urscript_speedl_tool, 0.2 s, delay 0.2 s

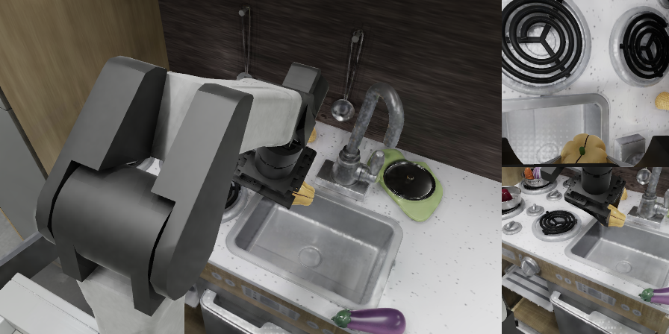R 67 548 437, -6 91 40, 45 -33 83, 43. Camera 672, 0 75 66, 100 0 0

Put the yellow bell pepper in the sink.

speedl(in_tool([-0.030, -0.057, 0.111, 0.05, 0.00, 0.02]), a=5)
rq_move(255)
